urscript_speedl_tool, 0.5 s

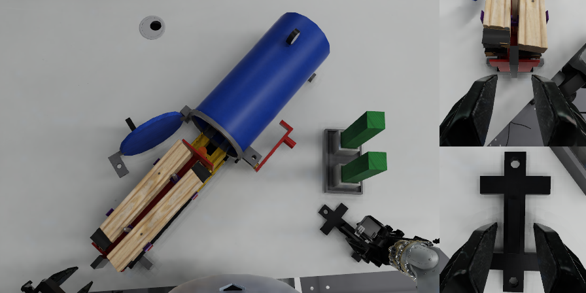R 269 814 13, -37 87 33, 66 0 75, 34. L -232 697 -63, 47 69 55, 76 0 -65, 32. Camera 839, 0 97 23, 100 0 0

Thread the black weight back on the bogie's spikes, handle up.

speedl(in_tool([0.000, 0.000, 0.003, -0.01, 0.01, 0.01]), a=5) # right
rq_move(255) # right
speedl(in_tool([0.000, 0.000, 0.000, 0.00, 0.00, 0.00]), a=5) # left
rq_move(157) # left
